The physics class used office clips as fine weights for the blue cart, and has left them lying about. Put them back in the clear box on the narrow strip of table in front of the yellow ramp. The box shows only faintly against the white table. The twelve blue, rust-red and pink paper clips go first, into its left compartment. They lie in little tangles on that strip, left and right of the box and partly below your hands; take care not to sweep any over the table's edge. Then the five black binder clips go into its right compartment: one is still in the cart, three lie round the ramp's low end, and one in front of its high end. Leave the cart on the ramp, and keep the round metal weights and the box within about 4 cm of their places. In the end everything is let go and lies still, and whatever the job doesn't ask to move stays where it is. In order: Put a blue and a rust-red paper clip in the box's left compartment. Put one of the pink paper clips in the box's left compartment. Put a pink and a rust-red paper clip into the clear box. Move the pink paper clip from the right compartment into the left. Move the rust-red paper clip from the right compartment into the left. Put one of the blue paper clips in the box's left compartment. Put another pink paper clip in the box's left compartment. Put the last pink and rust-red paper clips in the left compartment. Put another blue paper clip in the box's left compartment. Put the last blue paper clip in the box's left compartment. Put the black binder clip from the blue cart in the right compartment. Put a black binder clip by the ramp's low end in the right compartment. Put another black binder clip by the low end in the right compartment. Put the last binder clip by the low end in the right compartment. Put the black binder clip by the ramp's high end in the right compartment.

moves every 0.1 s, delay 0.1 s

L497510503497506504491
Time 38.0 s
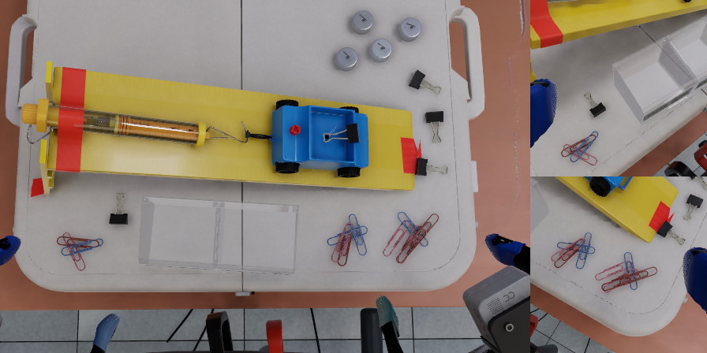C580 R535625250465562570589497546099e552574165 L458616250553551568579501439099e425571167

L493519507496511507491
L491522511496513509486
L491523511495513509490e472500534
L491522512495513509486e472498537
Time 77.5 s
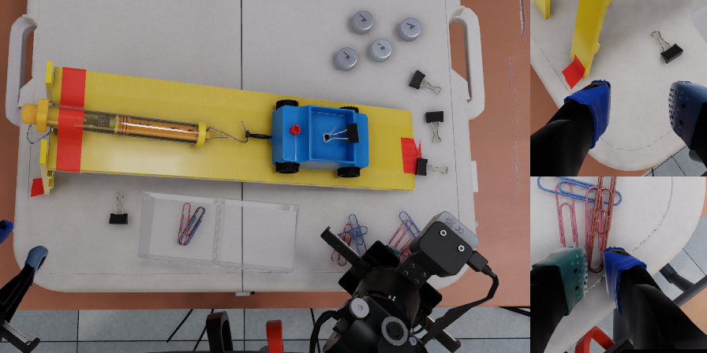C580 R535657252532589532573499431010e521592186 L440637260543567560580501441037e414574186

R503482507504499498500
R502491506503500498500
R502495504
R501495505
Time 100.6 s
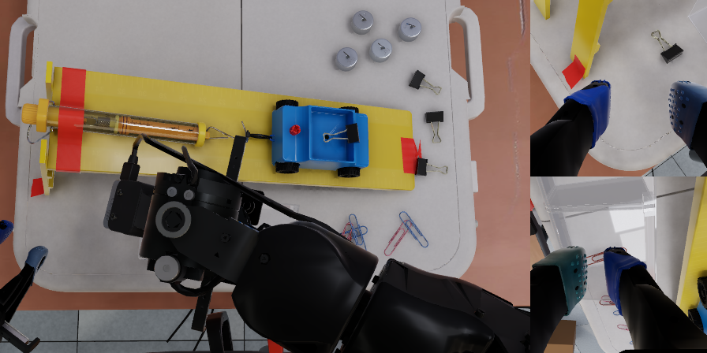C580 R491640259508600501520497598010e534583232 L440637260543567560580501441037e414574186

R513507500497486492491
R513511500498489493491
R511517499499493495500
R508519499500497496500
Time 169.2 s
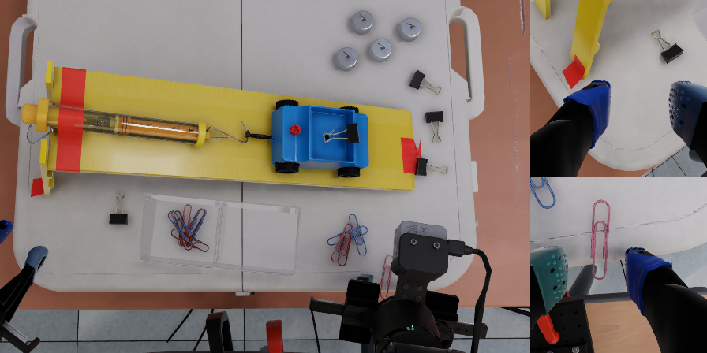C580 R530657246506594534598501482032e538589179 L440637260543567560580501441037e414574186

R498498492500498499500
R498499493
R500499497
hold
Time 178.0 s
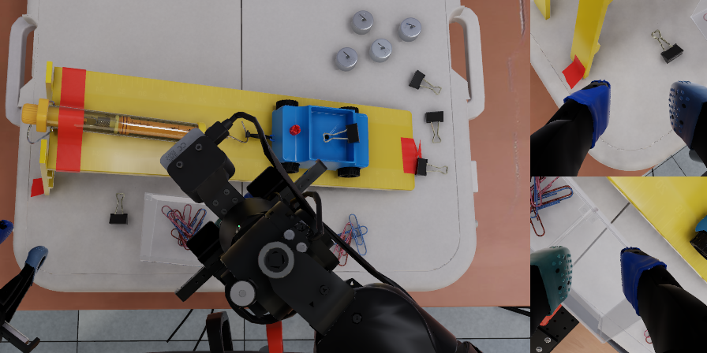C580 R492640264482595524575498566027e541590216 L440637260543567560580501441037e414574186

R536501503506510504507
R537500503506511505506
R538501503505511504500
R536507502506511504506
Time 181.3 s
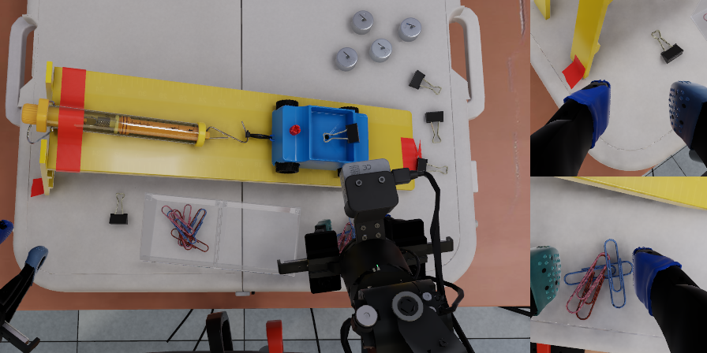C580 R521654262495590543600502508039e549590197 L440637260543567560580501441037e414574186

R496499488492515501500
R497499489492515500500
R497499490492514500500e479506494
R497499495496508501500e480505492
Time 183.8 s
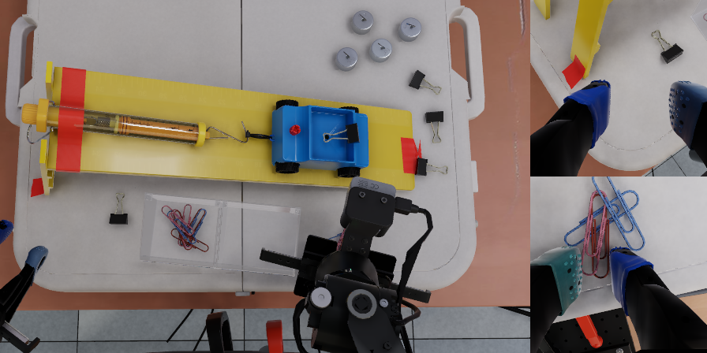C580 R519659254508596526596500473012e531594192 L440637260543567560580501441037e414574186

R499502496
R499503496
R499502496
R498500496
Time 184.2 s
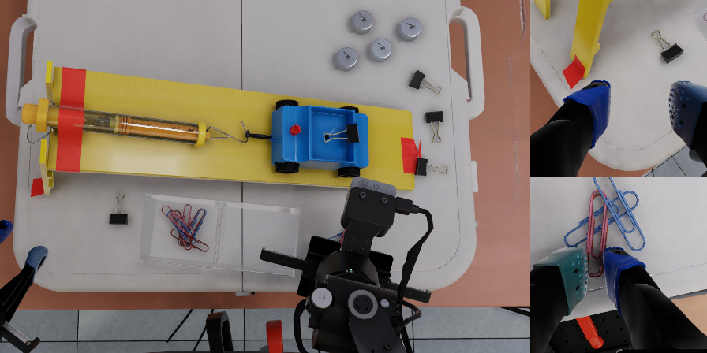C580 R519659254508596526596500473009e531593192 L440637260543567560580501441037e414574186

R498497495
R499494494
R499493494
R502486498
R503480500
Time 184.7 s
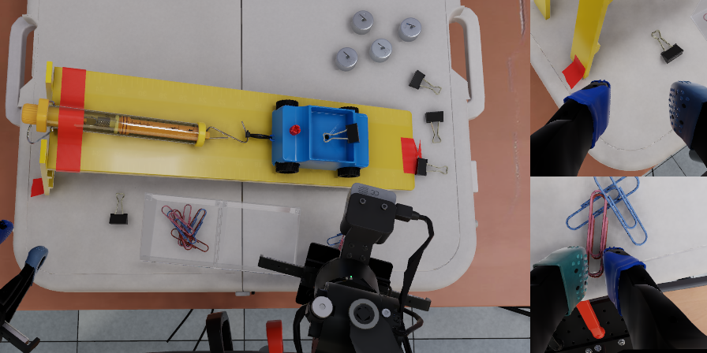C580 R518657252507597525596501472009e531593191 L440637260543567560580501441037e414574186

R503485503
R501494502e498500498
Re496500499
hold
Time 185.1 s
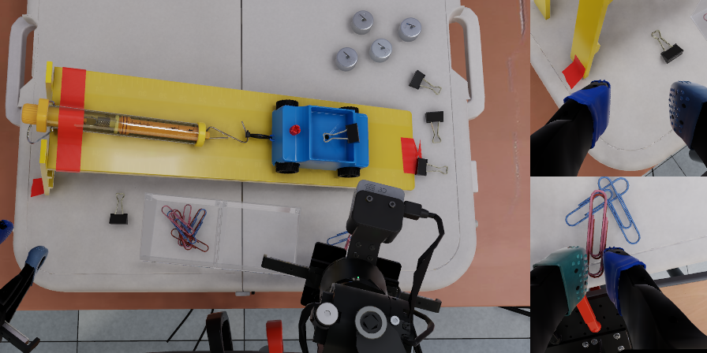C580 R519653252507597524596500473009e533593190 L440637260543567560580501441037e414574186

hold
hold
hold
hold
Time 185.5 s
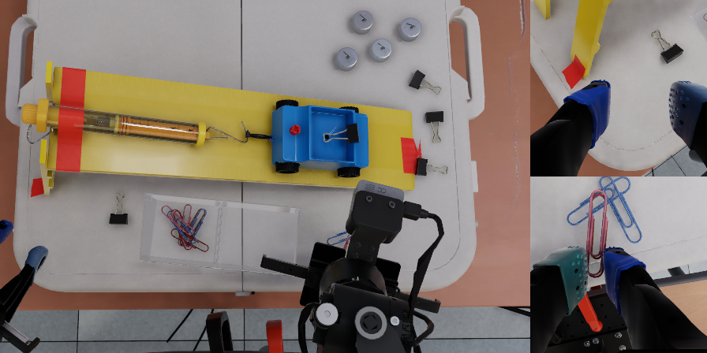C580 R519652252507597525596500473009e533593189 L440637260543567560580501441037e414574186

hold
R499486500500492500500
R499472500500485500500
R497469504502482499500
R492473505502481499500
R485482506501481500500
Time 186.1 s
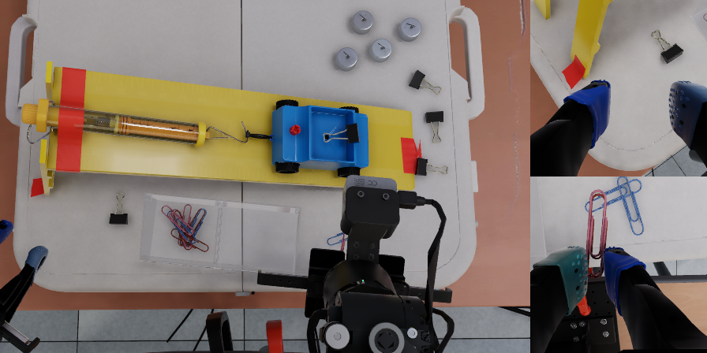C580 R518644252502597524599501488009e537592189 L440637260543567560580501441037e414574186

R482487509502481500500
R476494509502481500500
R471497510502481500500
R469499509501482500500
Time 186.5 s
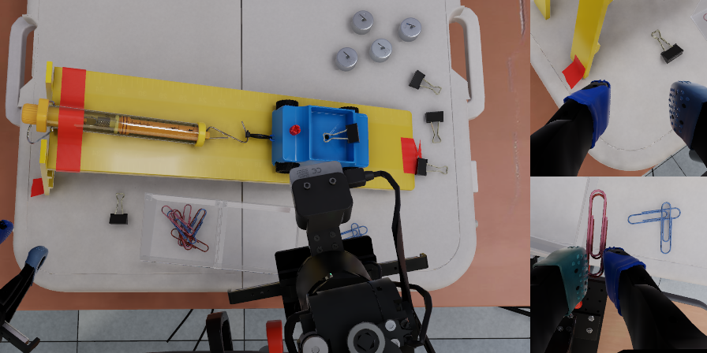C580 R509639254494597525598501519009e538593194 L440637260543567560580501441037e414574186

R468499509501482500500
R468499510501481500500
R468499510501481499500
R467499510501482500500
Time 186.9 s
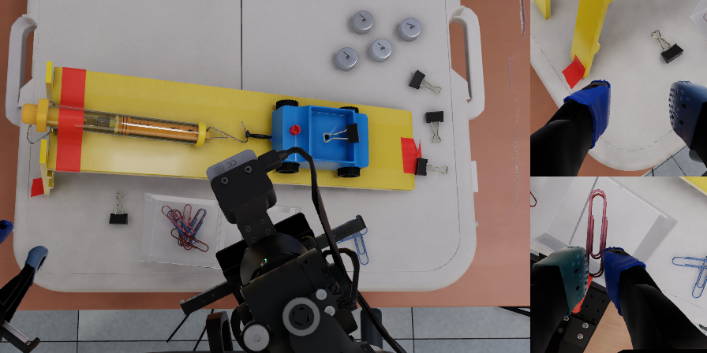C580 R496639257488596524590501544009e534594202 L440637260543567560580501441037e414574186

R467499509500482500500
R468500510501481500500e491496529
R469500510501481500500e492494530
R478508510502485499500
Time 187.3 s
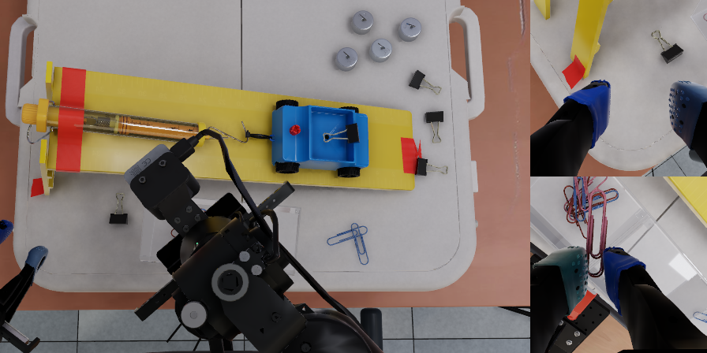C580 R483639259481596519575502566009e530593211 L440637260543567560580501441037e414574186

R484514508502490500500
R491514504500494499500
R496513502500497499500
R498511502e503497509
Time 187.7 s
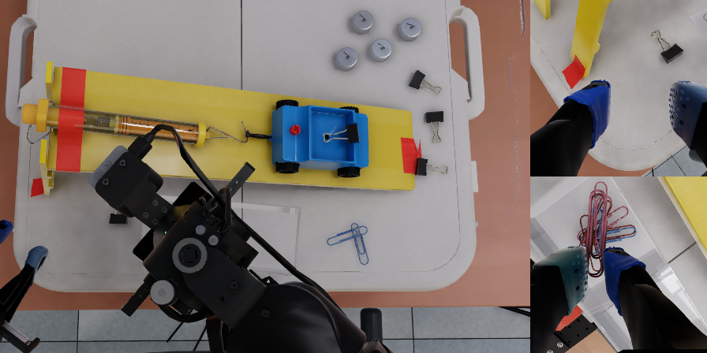C580 R478643261479596517566501575009e527592216 L440637260543567560580501441037e414574186

R500512500e505497509
R504510503
R504509503
R503508502500499499500
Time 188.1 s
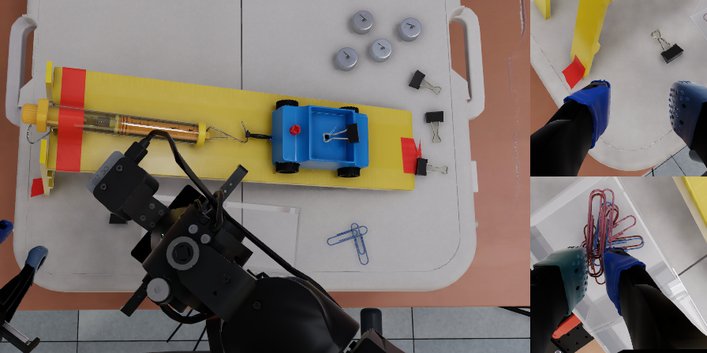C580 R476647261478596517564501576009e528591218 L440637260543567560580501441037e414574186

R502508502
R501508502
R500505501e503498506
Re504498506
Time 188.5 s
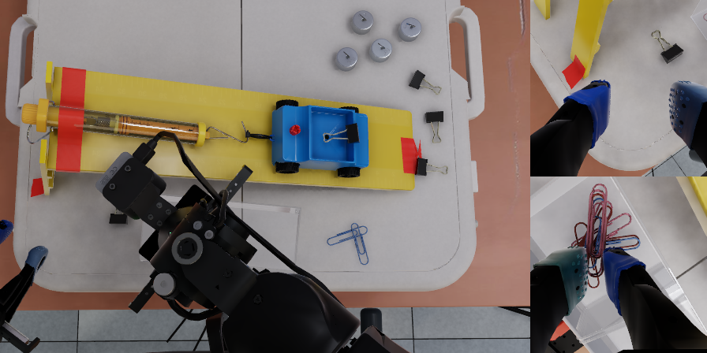C580 R476650261479596516564501577009e527591219 L440637260543567560580501441037e414574186

R502500504
R504501503
R502501502
R502501502
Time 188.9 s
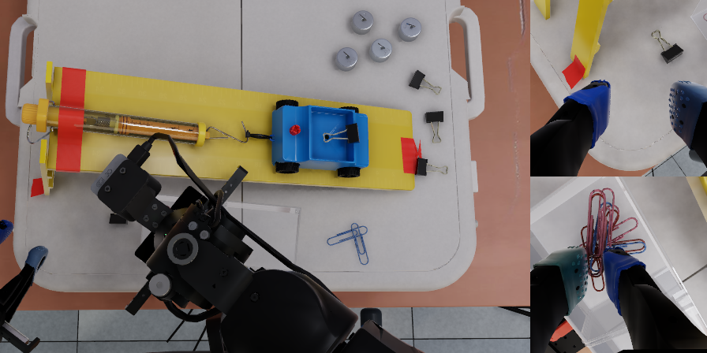C580 R476650261478596517563501577009e528590220 L440637260543567560580501441037e414574186

R502500502
hold
hold
hold
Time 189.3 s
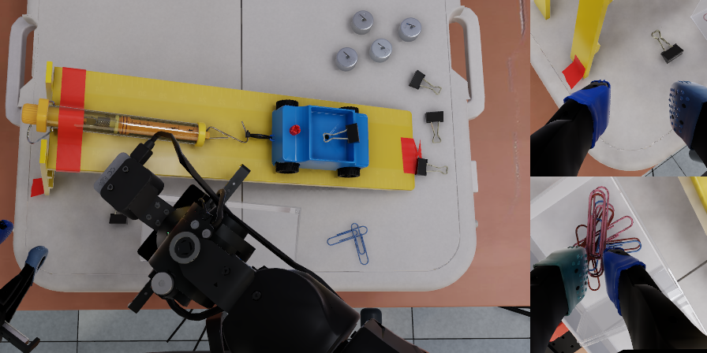C580 R477650262479596517564500577009e528590220 L440637260543567560580501441037e414574186

hold
R500500500500500500508
R500500500500500500508
R500500500500500500505
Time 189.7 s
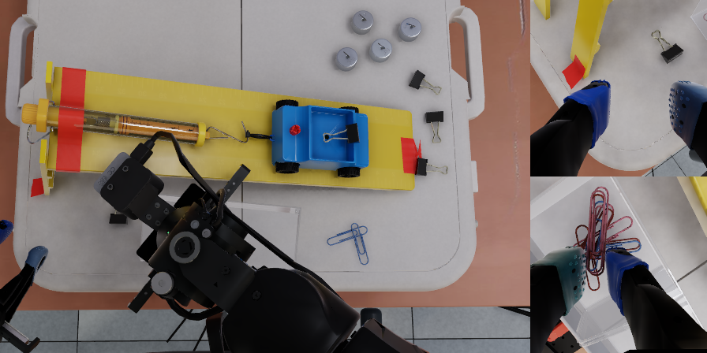C580 R477650262479596517564500577014e528590220 L440637260543567560580501441037e414574186

hold
hold
hold
R503481499500501501500
R506463499501502501500
